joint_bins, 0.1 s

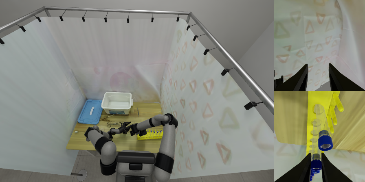R joints -97 14 -108 -113 47 69 -26, 291 -74 174, 11 -39 -92, 96 27 0, 15. L joints -53 37 -116 -75 -120 70 -2, 374 63 154, 59 -81 3, 81 58 -5, 32. Camera -88 6 1235, 64 1 -77, 5 -100 2

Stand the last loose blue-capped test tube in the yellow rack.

130 128 128 128 128 129 130 0 128 128 128 128 128 128 128 92
